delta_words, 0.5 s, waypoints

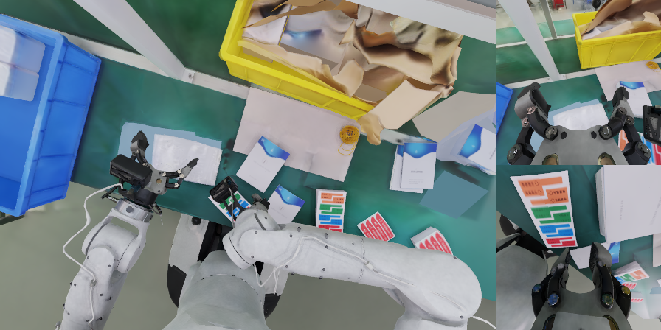R 5 725 -194, -1 100 1, 76 0 65, 36. L -182 574 -10, 42 29 86, 90 1 -44, 120. Camera 782, -1 100 -10, 100 1 0

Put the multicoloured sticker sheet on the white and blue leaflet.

R left 36 down 28 away 17 ccw 3 tipright 1 open 1
